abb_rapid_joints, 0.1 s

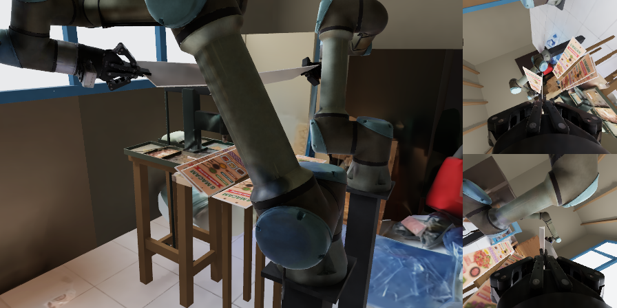R joints 21 -70 85 -16 -67 -60, 322 -451 330, 3 100 0, 48 -1 88, 3. L joints 97 -62 62 -22 -146 100, 496 255 360, -40 -89 -22, 50 -1 -87, 3. Camera -206 924 421, 52 -81 -29, -84 -54 0
T_ROB_R: MoveAbsJ [21.0,-70.1,85.1,-15.6,-67.2,-60.3], vmax, fine, tool0;
T_ROB_R: g_MoveTo 2.7;
T_ROB_L: MoveAbsJ [97.3,-62.4,62.1,-22.1,-146.1,99.7], vmax, fine, tool0;
T_ROB_L: g_MoveTo 2.7;

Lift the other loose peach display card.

T_ROB_R: MoveAbsJ [22.5,-71.9,77.1,-6.0,-65.7,-59.4], vmax, fine, tool0;
T_ROB_R: g_MoveTo 0.0;
T_ROB_L: MoveAbsJ [96.4,-67.6,73.2,-28.5,-146.9,99.0], vmax, fine, tool0;
T_ROB_L: g_MoveTo 0.0;
